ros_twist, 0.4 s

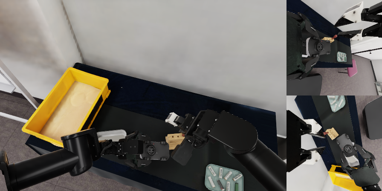R 569 -2 233, 35 26 -90, 20 92 34, 52. L 445 70 193, 38 -63 -68, -93 -29 -25, 76. Camera 179 20 1058, 51 17 -84, 31 -95 0

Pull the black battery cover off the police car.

right_twist: {linear: {x: -0.083, y: -0.023, z: 0.027}, angular: {x: 0.23, y: 0.31, z: -0.44}}
right_gripper: {position: 0.052}
left_twist: {linear: {x: 0.000, y: 0.000, z: 0.000}, angular: {x: 0.00, y: 0.00, z: 0.00}}
left_gripper: {position: 0.036}
